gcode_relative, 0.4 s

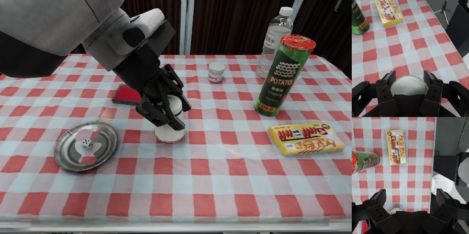R 321 -253 303, -5 -2 -100, -100 -2 5, 85. L 372 -43 94, -18 -62 -76, -96 28 -1, 50. Camera 90 -23 377, 69 -2 -72, -2 -100 2

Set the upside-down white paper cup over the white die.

T2 G91 G1 X-0.4 Y-0.7 Z-0.6 A0.0 B0.0 C0.0 S49.7
